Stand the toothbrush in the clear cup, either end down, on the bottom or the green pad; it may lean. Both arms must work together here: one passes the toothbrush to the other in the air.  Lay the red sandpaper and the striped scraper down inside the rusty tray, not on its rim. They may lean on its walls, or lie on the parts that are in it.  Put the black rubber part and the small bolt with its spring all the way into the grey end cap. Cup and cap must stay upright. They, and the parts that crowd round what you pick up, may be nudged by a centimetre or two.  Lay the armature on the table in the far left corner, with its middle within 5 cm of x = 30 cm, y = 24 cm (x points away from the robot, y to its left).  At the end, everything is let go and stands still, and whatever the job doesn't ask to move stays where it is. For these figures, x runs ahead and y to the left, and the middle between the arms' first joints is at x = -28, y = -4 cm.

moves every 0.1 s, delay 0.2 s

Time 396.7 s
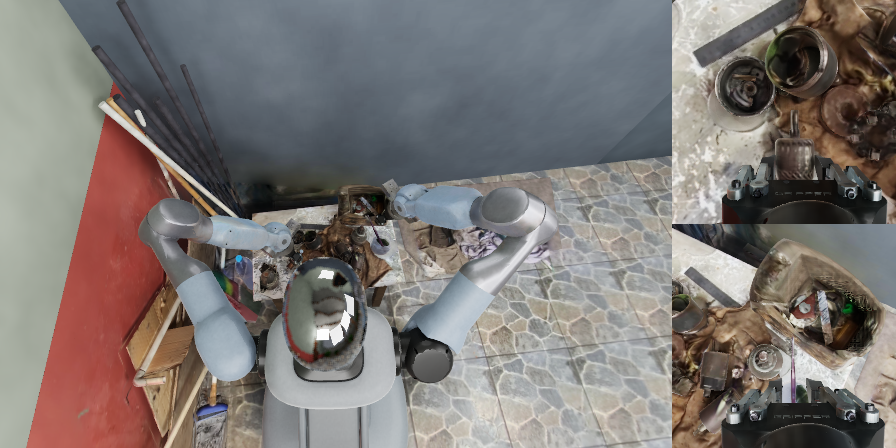C562 R538791408479594528581500559026e595657337 L459832387509599514581501442042e396691351

L500500500500500500460
L500490500
L501481500
L502469502
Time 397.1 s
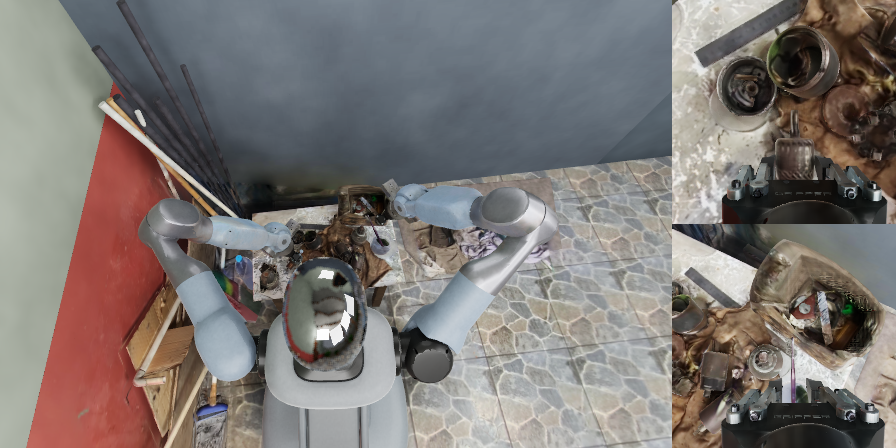C562 R538791408479594528581500559026e595656337 L458830386509599513581501442042e395688349

Re491493501 L502462503e501467490
Re489491501 L502466504e505466492
L501474504
L501487501
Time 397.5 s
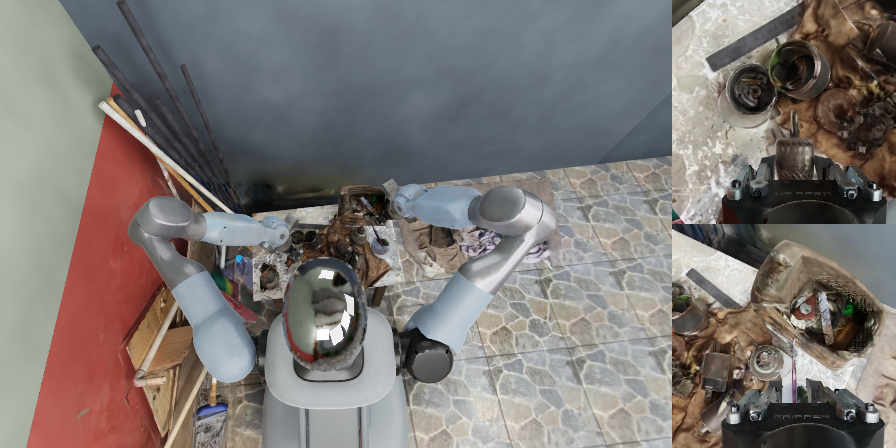C562 R537791408479594528581500559026e593655337 L459818387509599514582501442042e395681347

L502495501
hold
L501499501
L501499501
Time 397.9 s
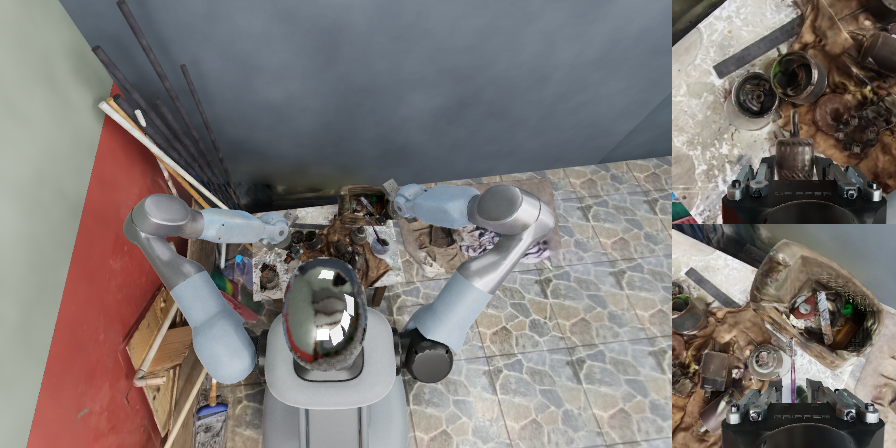C562 R538791408479594528581500559026e592655337 L459816387509599514581501442042e395677345

L501499501
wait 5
L493499508500498500490
L486499516500496500490
L474499530501493500490
L467499537500491500490e505491499
L461499543500489501490e509490502
L459497546501488501490
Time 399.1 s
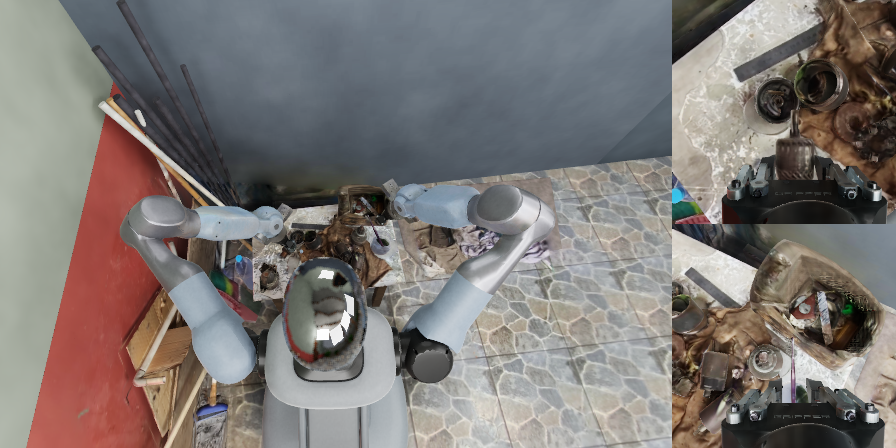C562 R538791408479594528581500559026e592655337 L451816395509599514586499449042e394677345

L459498546501488501490
L460499544500488501490e509501507
L461504543500489500490e514503511
L460508544501490501490
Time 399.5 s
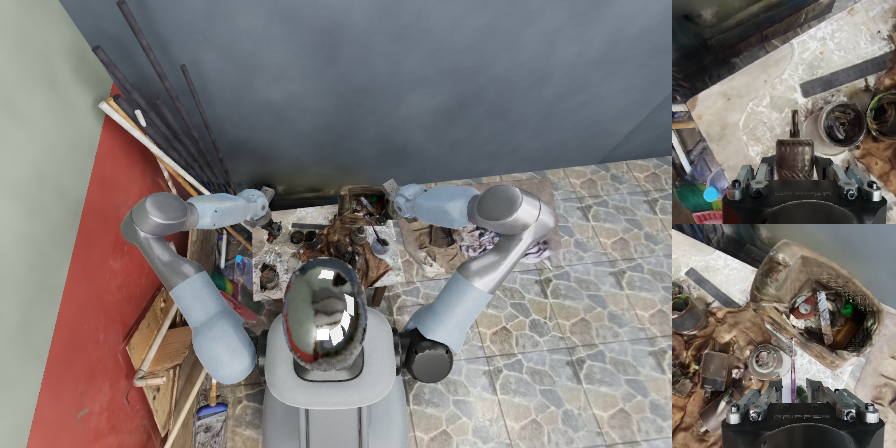C562 R538791408479594528581500559026e592655337 L435815412506599515593500464042e396678346

L471525528501493501490
L486538514500496501490
L496536501e516519516
L499525501e516511512
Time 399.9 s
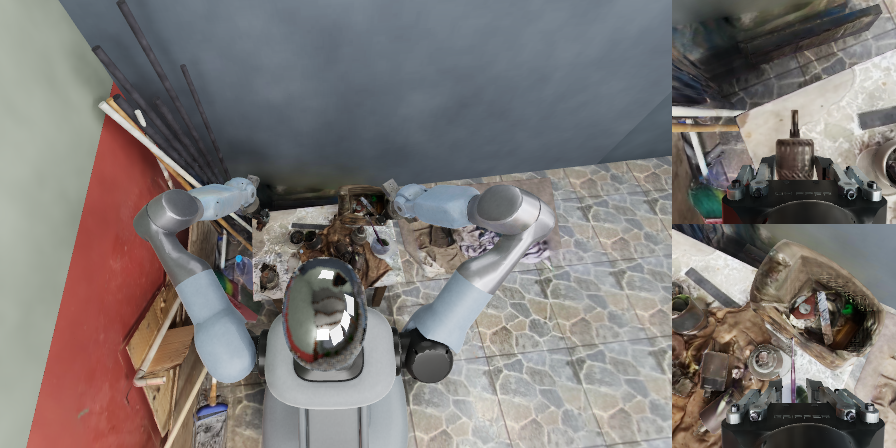C562 R538791408479594528581500559026e592655337 L424823424504598517596501473042e400682351

L497515502
L497513500
L499507500
L500502501e506498503
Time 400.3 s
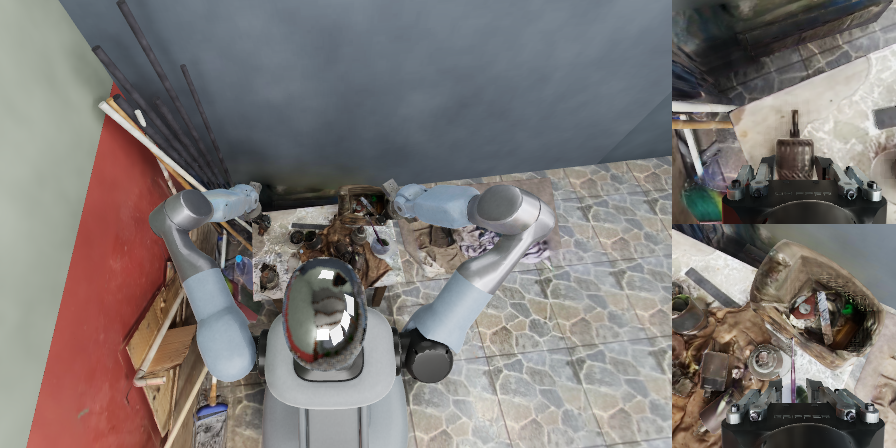C562 R538791408479594528581500559026e592655337 L424832424503599516596501473042e404687355

Le506497502
hold
hold
hold
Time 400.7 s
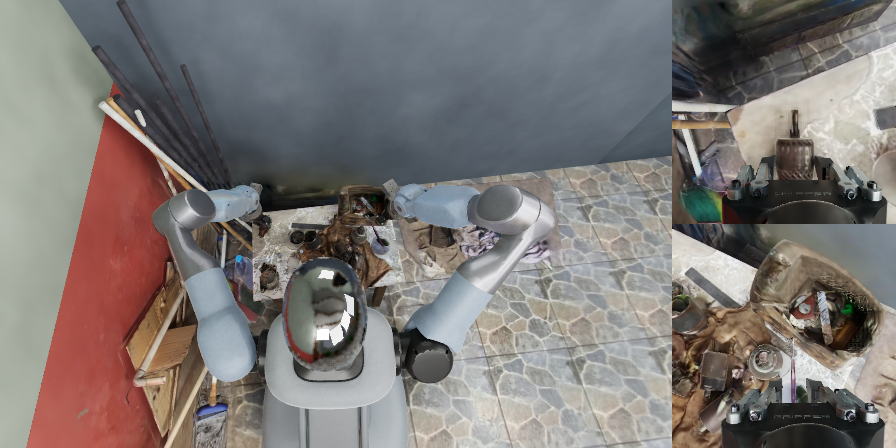C562 R538791408479594528581500559026e592655337 L424832424504599516596501473042e406688356

L499500500500500500516
L499500500500500500516
L500500500500500500514
L500501498500500500505
L500501498
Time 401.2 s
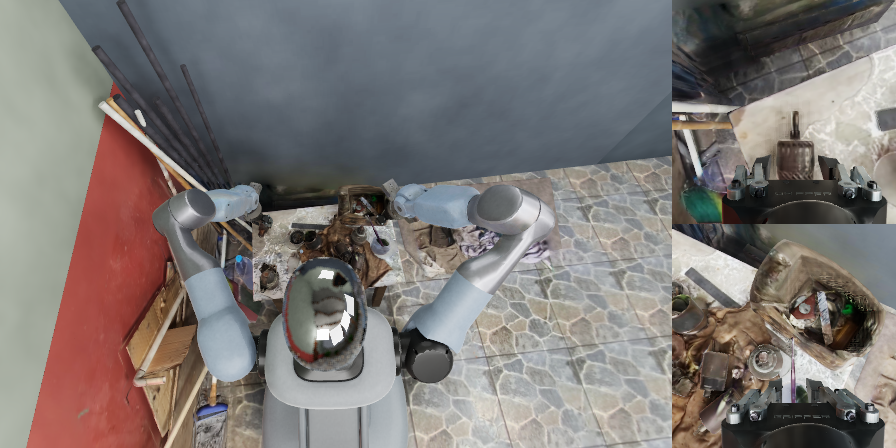C562 R538791408479594528581500559026e592655337 L424831425504598517596501473056e406687356

L499502497
L499502497
L499494496
L499485495
L498471495
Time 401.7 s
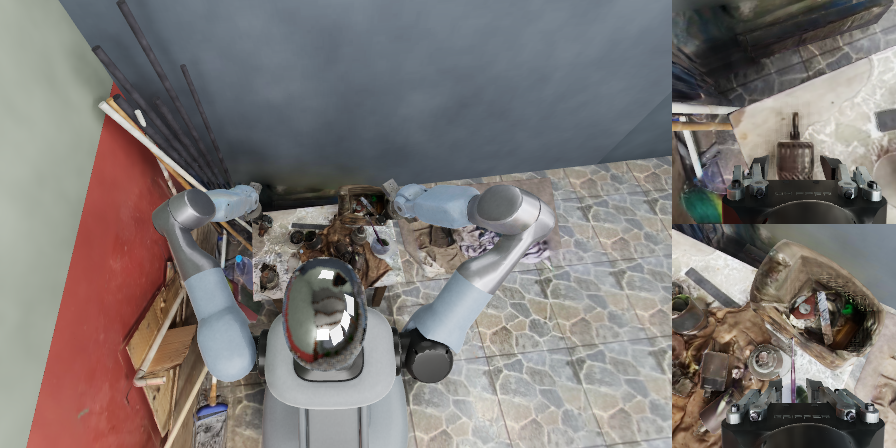C562 R538791408479594528581500559026e592655337 L424831424504599517596501473057e405685355

L498463493
L498460493e501465487
L499462493e505465487
L499471495
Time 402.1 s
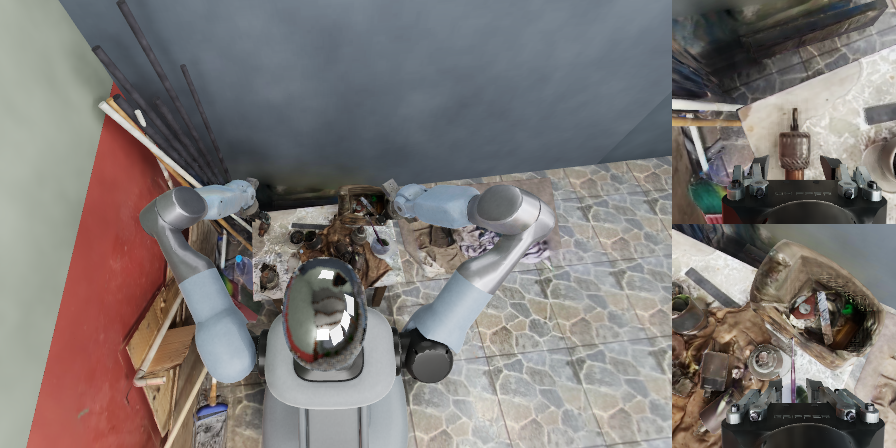C562 R538791408479594528581500559026e592655337 L423817422504599517596501474057e403677351

L499479495
L500490496
L500497498e507494500
L501501498e508496502
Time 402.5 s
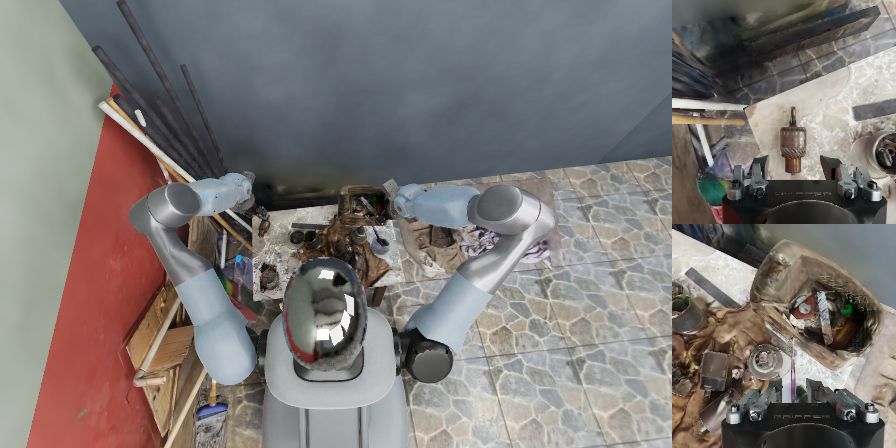C562 R538791408479594528581500559026e592655337 L423808421503598517596501473057e404669347

hold
hold
hold
hold
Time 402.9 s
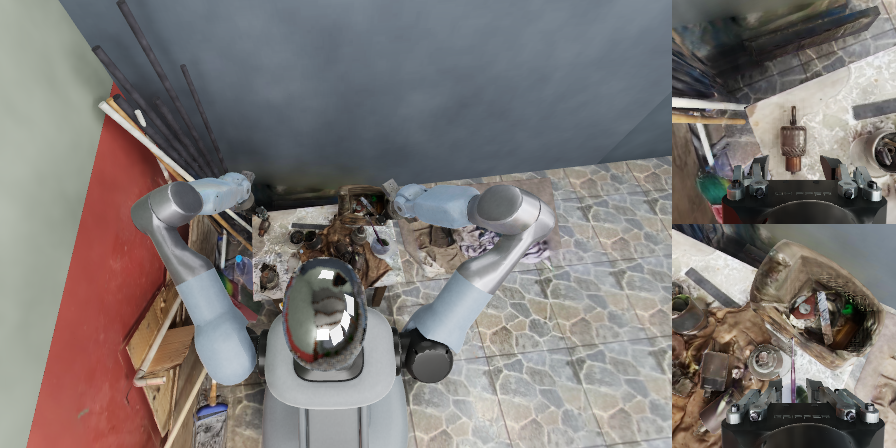C562 R538791408479594528581500559026e592655337 L423808421503598517596501473057e406667347

hold
hold
hold
hold
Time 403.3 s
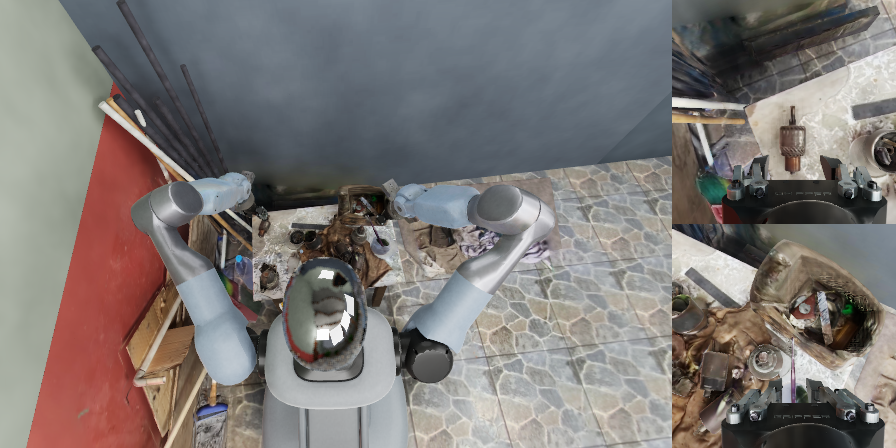C562 R538791408479594528581500559026e592655337 L423808420503599517596501473057e406667347

hold
hold
hold
hold
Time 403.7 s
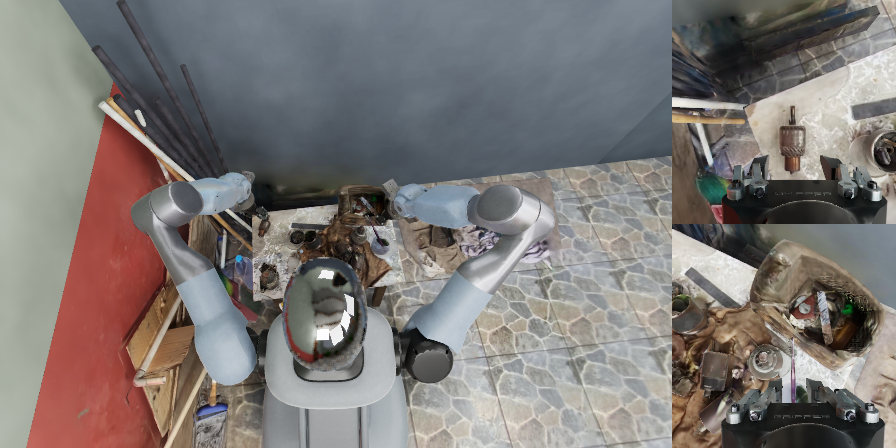C562 R538791408479594528581500559026e592655337 L423808420503599517596501473057e406667347

hold
hold
hold
hold
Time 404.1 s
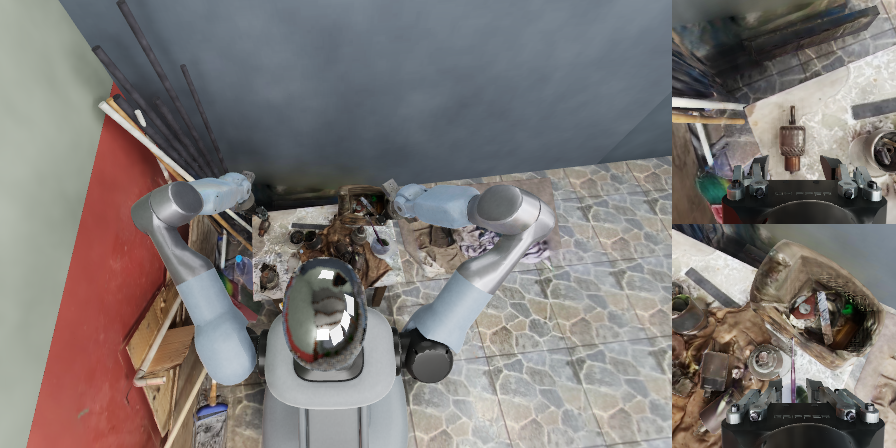C562 R538791408479594528581500559026e592655337 L423808420503599517596501473057e406667347

done
